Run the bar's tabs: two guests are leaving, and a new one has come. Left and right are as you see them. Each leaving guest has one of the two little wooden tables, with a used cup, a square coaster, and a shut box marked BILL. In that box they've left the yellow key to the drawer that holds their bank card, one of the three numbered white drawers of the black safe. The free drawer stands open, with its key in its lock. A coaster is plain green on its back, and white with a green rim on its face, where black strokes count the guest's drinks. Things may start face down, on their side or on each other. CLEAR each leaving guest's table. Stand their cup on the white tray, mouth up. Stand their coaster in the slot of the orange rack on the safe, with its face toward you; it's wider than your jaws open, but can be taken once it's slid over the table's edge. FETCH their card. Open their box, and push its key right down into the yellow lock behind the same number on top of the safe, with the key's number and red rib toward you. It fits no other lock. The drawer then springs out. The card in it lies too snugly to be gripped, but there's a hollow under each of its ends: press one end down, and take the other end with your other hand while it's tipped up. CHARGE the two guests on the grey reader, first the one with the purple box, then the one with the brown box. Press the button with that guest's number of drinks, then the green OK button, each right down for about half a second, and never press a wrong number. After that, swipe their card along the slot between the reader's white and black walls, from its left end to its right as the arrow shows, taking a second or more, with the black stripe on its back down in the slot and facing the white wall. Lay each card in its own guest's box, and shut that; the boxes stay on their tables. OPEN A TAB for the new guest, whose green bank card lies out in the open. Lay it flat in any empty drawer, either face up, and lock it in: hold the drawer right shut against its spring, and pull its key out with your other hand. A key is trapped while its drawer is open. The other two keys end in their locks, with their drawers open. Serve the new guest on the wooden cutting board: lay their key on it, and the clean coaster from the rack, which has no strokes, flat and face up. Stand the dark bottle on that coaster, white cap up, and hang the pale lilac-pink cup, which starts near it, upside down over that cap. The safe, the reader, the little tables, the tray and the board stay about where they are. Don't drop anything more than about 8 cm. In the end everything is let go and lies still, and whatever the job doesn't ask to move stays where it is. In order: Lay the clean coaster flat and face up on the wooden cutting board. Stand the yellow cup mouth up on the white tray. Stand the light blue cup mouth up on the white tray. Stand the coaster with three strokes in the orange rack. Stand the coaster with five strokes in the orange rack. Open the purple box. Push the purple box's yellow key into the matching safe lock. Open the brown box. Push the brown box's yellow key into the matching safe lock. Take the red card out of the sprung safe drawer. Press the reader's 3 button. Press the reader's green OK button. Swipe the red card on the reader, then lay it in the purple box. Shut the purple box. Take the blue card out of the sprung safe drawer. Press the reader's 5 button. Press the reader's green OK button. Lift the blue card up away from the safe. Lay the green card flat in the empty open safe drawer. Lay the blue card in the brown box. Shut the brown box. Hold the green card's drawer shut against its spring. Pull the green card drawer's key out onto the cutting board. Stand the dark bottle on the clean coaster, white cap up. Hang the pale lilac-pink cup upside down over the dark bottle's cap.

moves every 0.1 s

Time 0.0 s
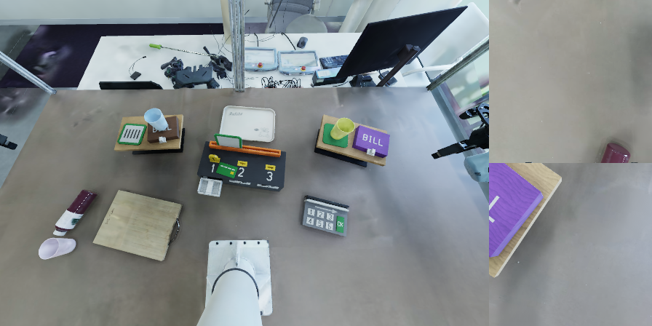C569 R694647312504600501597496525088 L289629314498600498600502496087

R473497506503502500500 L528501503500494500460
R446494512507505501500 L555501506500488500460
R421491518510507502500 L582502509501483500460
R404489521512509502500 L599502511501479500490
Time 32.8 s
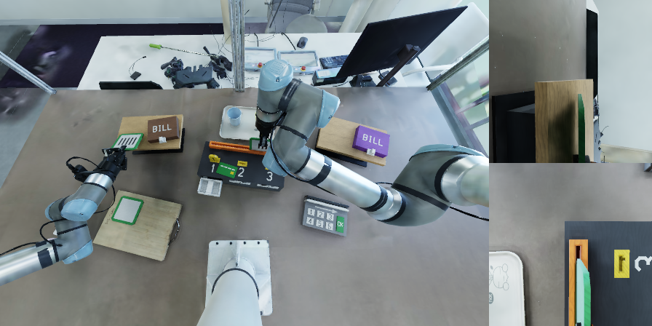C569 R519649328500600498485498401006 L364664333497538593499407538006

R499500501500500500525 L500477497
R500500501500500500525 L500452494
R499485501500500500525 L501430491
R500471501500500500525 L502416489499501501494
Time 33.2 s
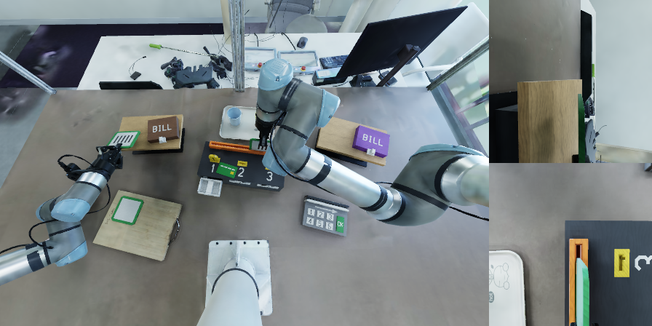C569 R519648328500600498485498401024 L364655332497538593498407538006

R511465499503501499513 L512419490496505510494
R523463498506502498500 L521426491492509519494
R549474494513503495508 L538444495485517534494
R573487491520505492508 L552460498479525547494
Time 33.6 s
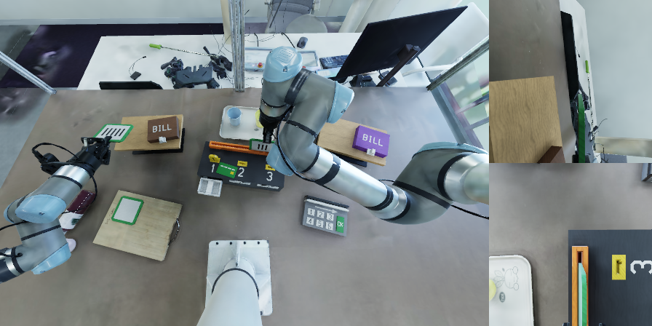C569 R524639328502600503484503401031 L369638330497543590515411543006

R592497489525506490508 L565475500475534556494
R603504486528507489508 L575485502472541562494
R608506485529507489500 L580490503470548563494
R611507485530507489500 L582493503469553563494
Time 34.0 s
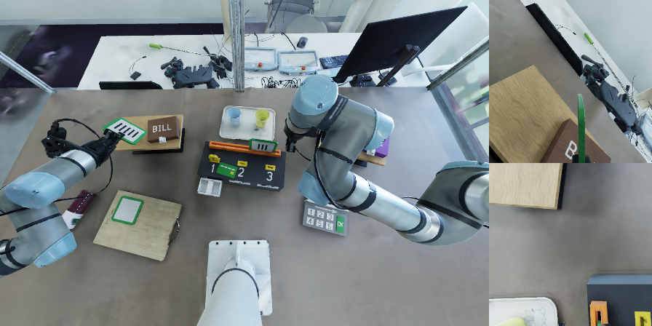C569 R548640325512596524480526406039 L386634331497561579567442547006

R612507484531506490500 L584494503469559561494
R612507484532506490500 L584494502469563558494
R612506484532505491500 L585494502469567554494
R611505484532505491500 L587494502469571550494
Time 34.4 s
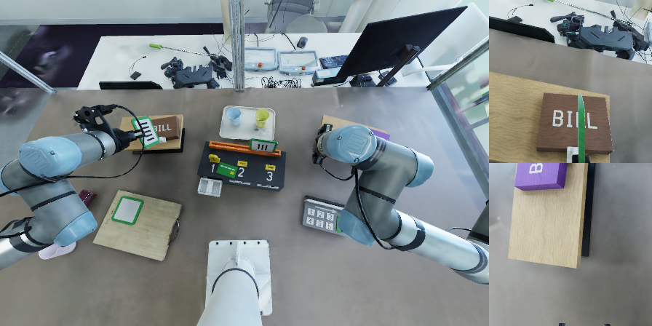C569 R575642321521585547479552417039 L405633332498578562599492513006

R611504484532505492500 L588494503468575546494
R611504484532505492500 L589495503468579543494
R611504484532505492500 L591494503468583538494
R611504484533504492500 L593493503467587534494
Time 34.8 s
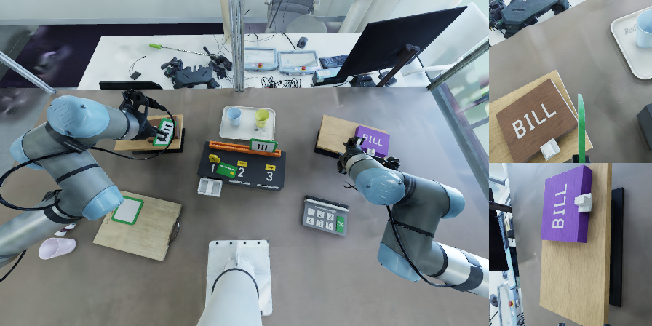C569 R598644318529571565480570432039 L421633332498589545591520464006

R610505484532503493500 L595493503467591528494
R609506484532503493500 L597492503467594524494
R594517488527502494500 L599494503468590517494
R579527492523501495500 L601495503470586512494
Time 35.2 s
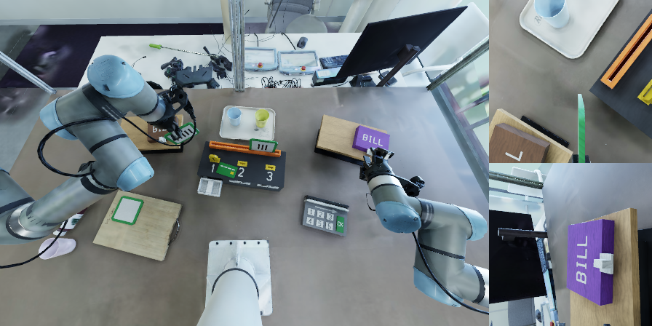C569 R624646315535549580483587454039 L439633333499597524548521415006

R555543499515500497500 L602500503475572508494
R537555505510500498500 L602504503480557504494
R522553506505500499500 L598508503486539502494
R512548507 L591513501492523500494
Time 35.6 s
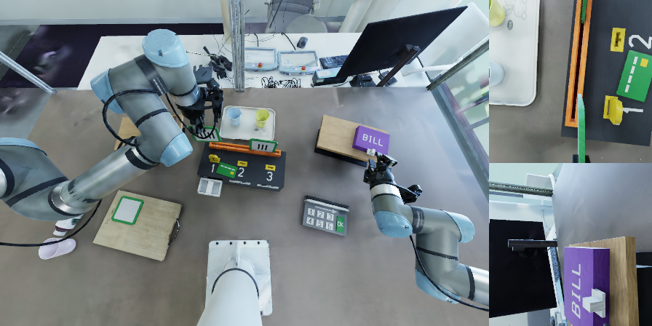C569 R638658315537538585485593465039 L464634334500600503492503400006

R506533505 L573513500496512500494
R503521503 L558512499498506500494
R501512501 L539508499499503500494
R500506500 L524505499
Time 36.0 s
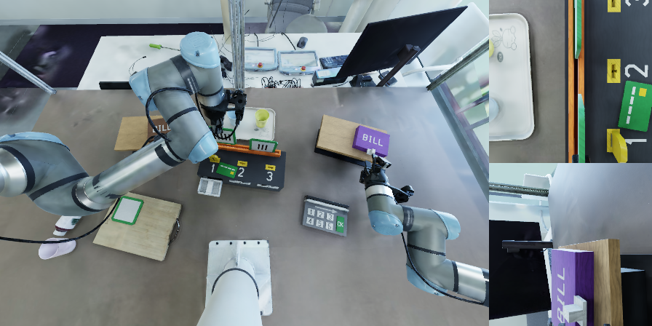C569 R639664316537537585485593466039 L479637335500600501485501401006

R500503500 L514503499
L508502499
L505501499
L503500498
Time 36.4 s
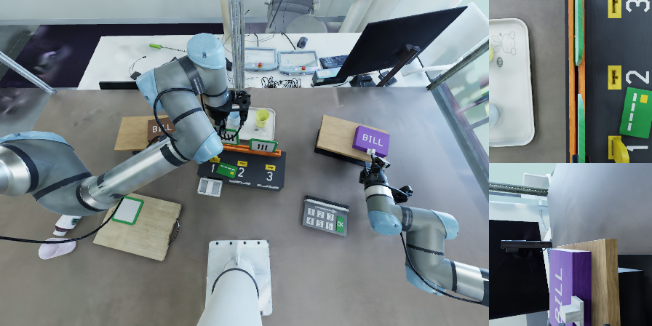C569 R639665316537537585485593466039 L481637335500600501485501401006

L502500499
hold
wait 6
R505502509 L501505500501500500494
R509504519 L502510500503500499494
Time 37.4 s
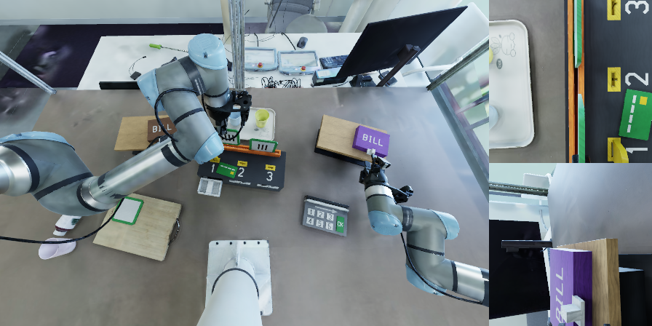C569 R639665316537537585485593466039 L482637334500600501484501401006

R512504526 L503513500503500499494
R512504530 L503516500503500499494
R511499529 L503516500
R510495526499500501500 L502515500
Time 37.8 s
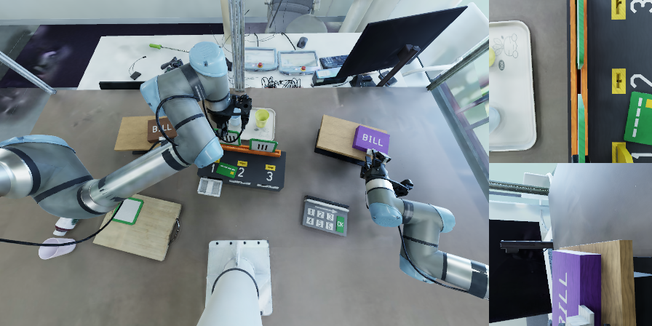C569 R642665322537537585485593466039 L483640334501600503484503401006

R507486520495500503500 L501516500
R505479516492500504500 L500516500
R504473513487500506500 L500517499
R503467513483499508500 L500517499
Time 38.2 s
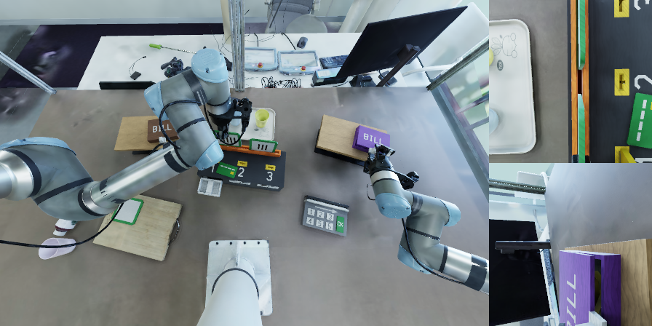C569 R644661327536543582482590460039 L483644335501600504484504401006

R506462516476499511500 L500514499
R508457520470499513500 L499510499
R510454527464499516500 L499507500
R510452533461499518500 L499504500
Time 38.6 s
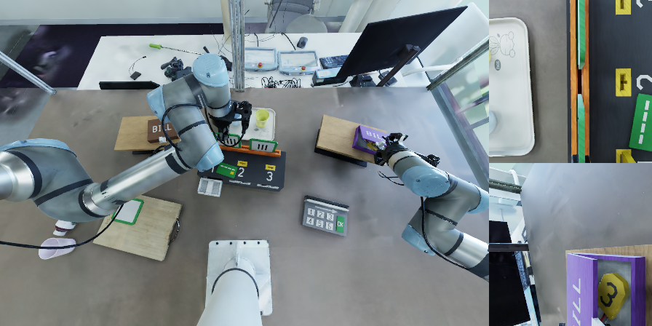C569 R647652332532565569474576440039 L483646334501600504484504401006

R513454539459499519500 L500503500
R515456544458499520500 L500502500
R518461549457499521500 L500502499
R520466552457499521500
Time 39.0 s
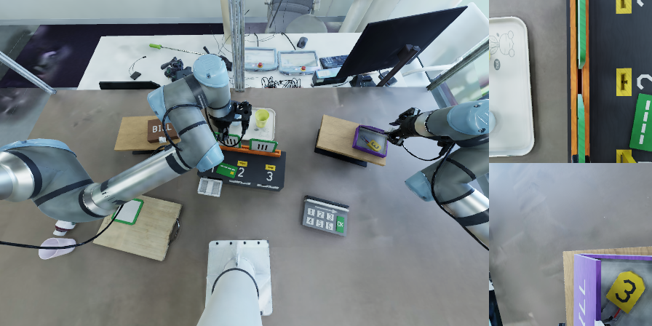C569 R650645340522586545466550420039 L483646335501600504484504401006

R520473555458500521500
R520479557459500520500
R519485555469501516500
R517490553478501512500
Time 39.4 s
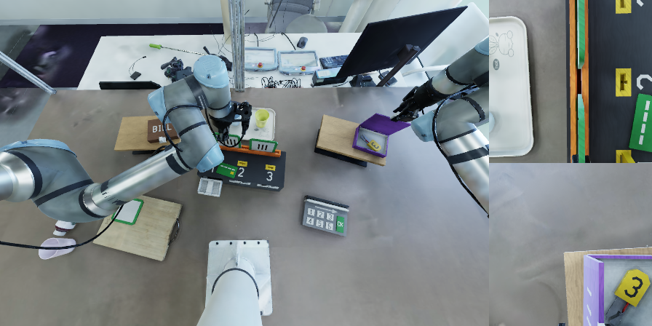C569 R657640354506599509461511409039 L483647334501600504485504401006

R515494545487501508500
R513498539493500505500
R509499527496500503500
R506500518
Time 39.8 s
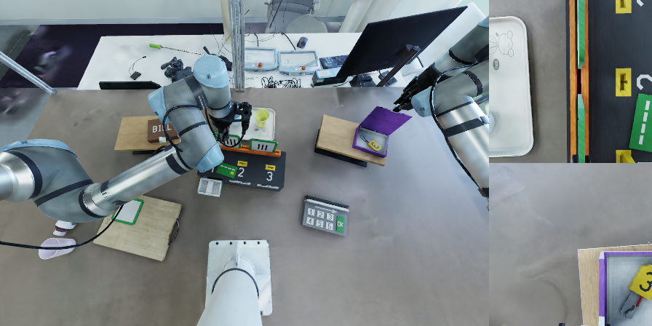C569 R660639363501600500460501408039 L483647334501600504485504401006

R503499510
R501499506
R500499504
R500499503
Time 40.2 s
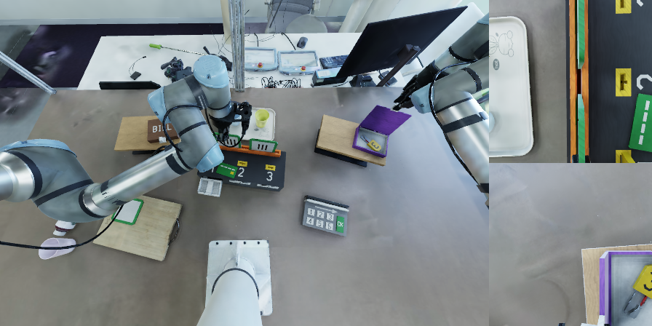C569 R661639365500600500460500408039 L483647334501600504485504401006

R500499502
hold
hold
hold
hold
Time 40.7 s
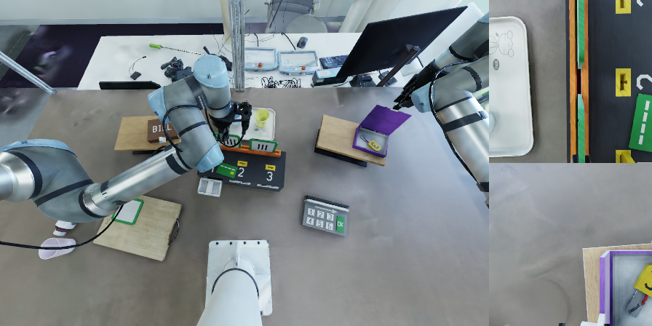C569 R661639366500600500460500408039 L483647334501600504485504401006

R499488498 L500500501500500500524
R498476497 L500500501500500500524
R493475474 L500486501500500500524
R488477453 L500471501500500500524
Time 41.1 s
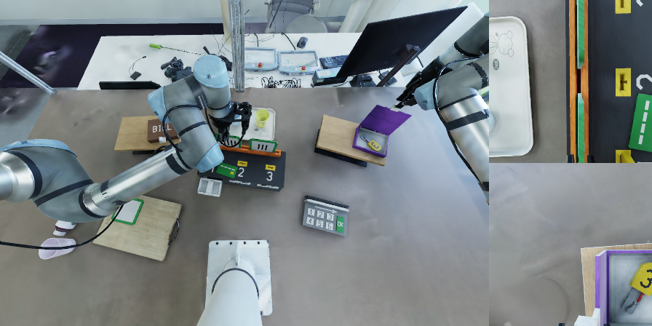C569 R660635364500600500460500408039 L483646334501600504485504401022

R484486431501497500500 L488465500505499501515
R483494415501495501500 L478462499510497502500
R482501421504482502511 L452476497521494503508
R484506430507470504511 L428490495531491504508
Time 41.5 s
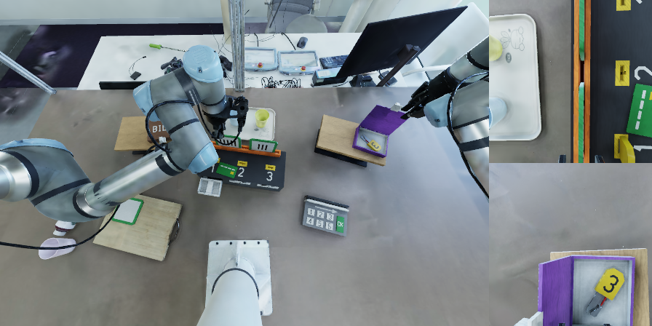C569 R657632349500600501463501407039 L479639334500600509486509401029

R487510450512453505511 L410502493538489504508
R490513466516440506511 L400508492543488504508
R492514478520431504500 L395510491546487503500
R493516485524425502500 L393510491548487502500
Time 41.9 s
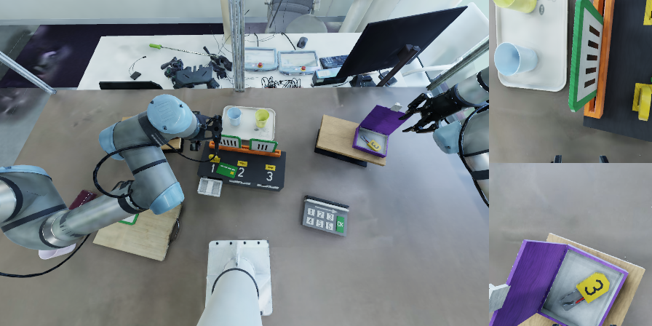C569 R654635338492599512509512401050 L454641333493590544495543410037

R494516489527423499500 L392509490548488500500
R494516490529423497500 L392509490549489499500
R495517491531423494500 L393509490548490498500
R495517491533424491500 L395510489548491497500
